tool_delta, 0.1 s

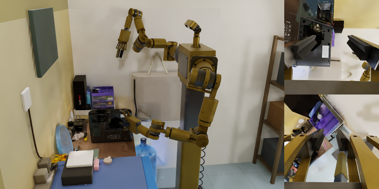R -196 452 2197, -29 96 -5, 58 21 79, 30. L -151 737 1589, -57 5 82, -4 -100 4, 75. Camera 972, 0 34 94, 100 0 0

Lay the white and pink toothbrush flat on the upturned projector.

R500500500500500500501 L500500497501500499501
